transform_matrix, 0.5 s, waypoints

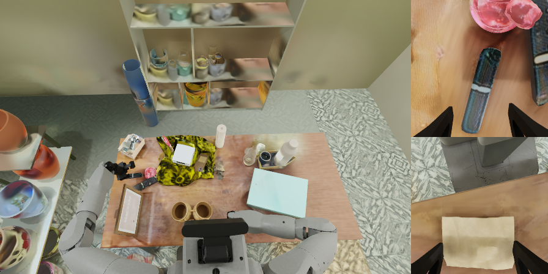R 212 -116 26, -25 6 -97, 22 98 0, 69. L 599 522 86, 19 -29 -94, -93 -36 -8, 55. Camera 80 36 1452, 50 -3 -87, -4 -100 1
right matrix: -0.942 0.222 -0.251 0.212 0.215 0.975 0.055 -0.116 0.257 -0.002 -0.966 0.026; gripper: 0.069
left matrix: 0.311 -0.930 0.194 0.599 -0.888 -0.357 -0.290 0.522 0.339 -0.082 -0.937 0.086; gripper: 0.055

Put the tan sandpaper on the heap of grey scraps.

right matrix: -0.940 0.226 -0.256 0.214 0.218 0.974 0.062 -0.116 0.263 0.002 -0.965 0.068; gripper: 0.061
left matrix: 0.309 -0.931 0.193 0.600 -0.888 -0.355 -0.291 0.521 0.340 -0.081 -0.937 0.086
